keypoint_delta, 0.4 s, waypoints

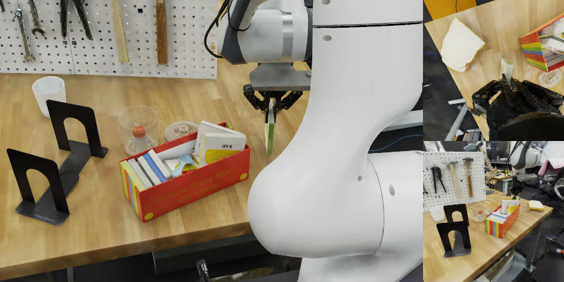R 137 776 958, 0 100 1, -100 0 0, 13. Camera 869, 0 66 75, 100 0 0

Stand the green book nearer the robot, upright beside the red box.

R506498483489500497514500497
